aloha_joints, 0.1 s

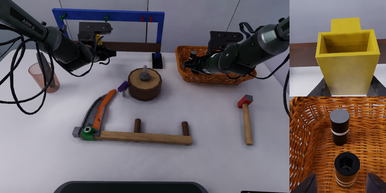R joints 13 114 -48 23 -22 -15, 453 -237 77, 75 2 -66, 2 -100 0, 48. L joints -22 127 -67 -44 -33 28, 526 156 78, 87 0 -50, 0 -100 0, 36. Camera -19 -18 439, 65 -3 -76, 0 -100 3
[-0.387, 2.211, -1.172, -0.765, -0.570, 0.481, 0.36, 0.223, 1.981, -0.834, 0.405, -0.390, -0.266, 0.48]

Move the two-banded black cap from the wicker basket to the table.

[-0.378, 2.230, -1.207, -0.771, -0.563, 0.493, 0.00, 0.213, 2.022, -0.867, 0.391, -0.415, -0.248, 0.48]
